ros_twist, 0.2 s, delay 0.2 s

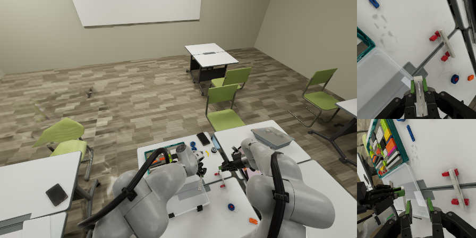R 450 -274 150, -1 71 -70, 0 -70 -71, 34. L 417 -135 102, -4 -44 -90, -17 -88 44, 17. Camera -55 5 1137, 70 4 -71, 7 -100 1

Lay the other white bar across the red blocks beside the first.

right_twist: {linear: {x: -0.013, y: 0.054, z: 0.011}, angular: {x: 0.00, y: 0.00, z: 0.00}}
right_gripper: {position: 0.034}
left_twist: {linear: {x: 0.048, y: -0.012, z: 0.025}, angular: {x: -0.23, y: 0.03, z: 0.12}}
left_gripper: {position: 0.000}
